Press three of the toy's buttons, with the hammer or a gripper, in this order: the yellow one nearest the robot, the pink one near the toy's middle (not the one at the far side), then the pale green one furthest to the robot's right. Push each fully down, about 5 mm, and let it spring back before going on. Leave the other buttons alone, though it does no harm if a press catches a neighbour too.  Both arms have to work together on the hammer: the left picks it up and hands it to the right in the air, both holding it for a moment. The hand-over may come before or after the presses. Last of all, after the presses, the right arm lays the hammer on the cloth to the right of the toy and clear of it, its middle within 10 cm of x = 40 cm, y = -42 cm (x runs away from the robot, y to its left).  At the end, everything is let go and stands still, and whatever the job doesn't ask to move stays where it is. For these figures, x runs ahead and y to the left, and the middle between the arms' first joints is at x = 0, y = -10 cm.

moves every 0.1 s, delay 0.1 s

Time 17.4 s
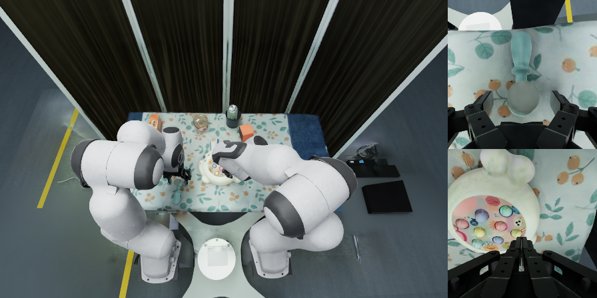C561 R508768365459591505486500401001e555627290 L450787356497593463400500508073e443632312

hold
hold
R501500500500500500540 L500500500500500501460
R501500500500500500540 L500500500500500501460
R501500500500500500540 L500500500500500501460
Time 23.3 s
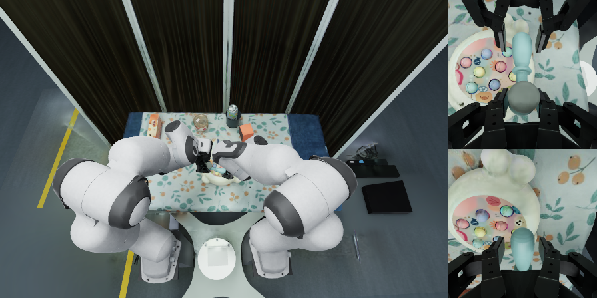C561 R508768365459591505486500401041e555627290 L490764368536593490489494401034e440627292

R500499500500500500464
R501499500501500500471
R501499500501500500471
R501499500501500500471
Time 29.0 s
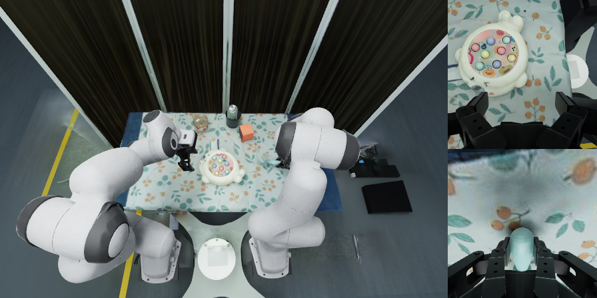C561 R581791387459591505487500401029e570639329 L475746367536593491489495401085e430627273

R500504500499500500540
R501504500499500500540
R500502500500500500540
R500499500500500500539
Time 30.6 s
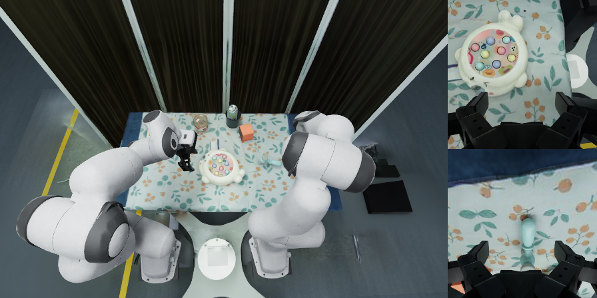C561 R592772388459591506487501401084e571632313 L475746367536593491489494401085e430627273

R497495494
R498494497
R499495499
R500497500
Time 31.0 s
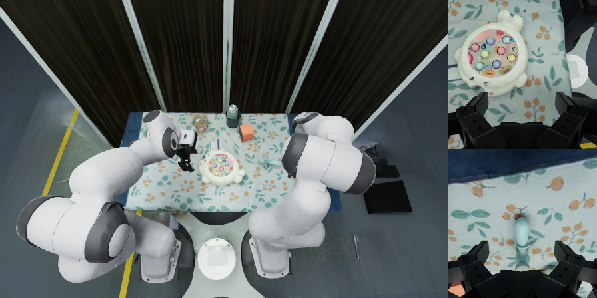C561 R591771386459591504487499401084e571631312 L475746367536593491489494401085e430627273

hold
hold
R501502500
R501502500
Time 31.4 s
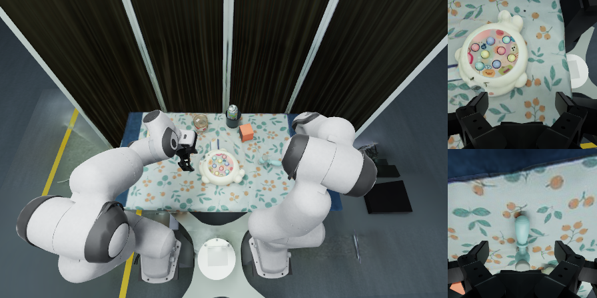C561 R591770386459591505487499401084e570631311 L475746367536593491489494401085e430627273

R501502501
R501502501
R501502501
R501502501
R501502501
R501502501
R501502501
R501502501
R501502501
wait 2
R501500502
R501500502
R501499502
R501500502
hold
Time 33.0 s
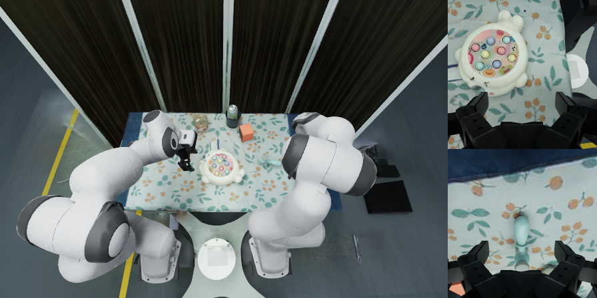C561 R591771386459591505487499401084e570631311 L475746367536593491489495401085e430627273

hold
hold
hold
hold
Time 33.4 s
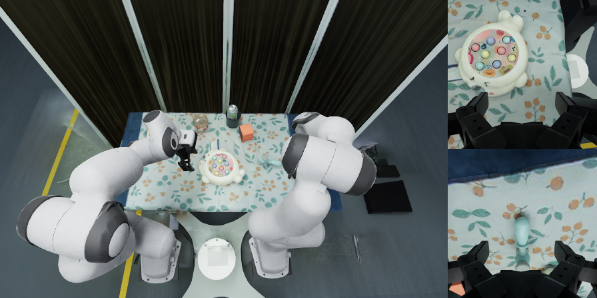C561 R591771386459591505487499401084e570631311 L475746367536593491489495401085e430627273

hold
hold
hold
hold
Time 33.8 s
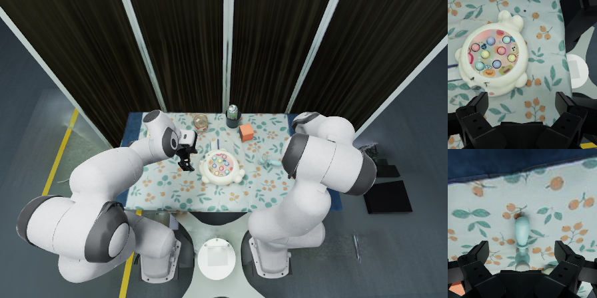C561 R591771386459591505487499401084e570631311 L475746367536593491489495401085e430627273

done
